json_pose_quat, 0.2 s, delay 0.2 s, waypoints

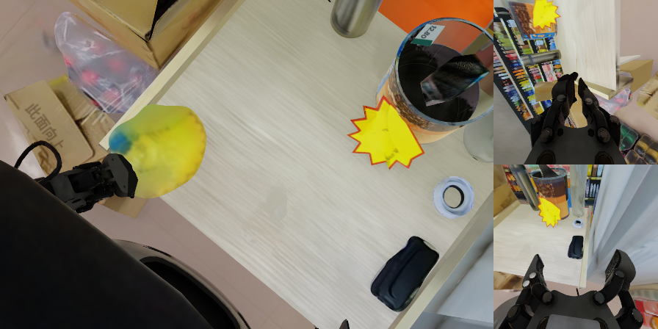R 252 -244 143, 96 14 -26, 15 -99 2, 121. L 205 165 118, 74 -39 -54, -51 20 -84, 0. Camera 210 -40 1023, 12 10 -99, 63 -78 0
{"right": {"position": [0.252, -0.244, 0.143], "rotation": [0.038, -0.790, -0.062, -0.608], "gripper": 0.121}, "left": {"position": [0.205, 0.165, 0.118], "rotation": [0.234, -0.475, 0.738, -0.418], "gripper": 0.000}}

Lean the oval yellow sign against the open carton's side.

{"left": {"position": [0.221, 0.170, 0.125], "rotation": [0.188, -0.551, 0.647, -0.493]}}
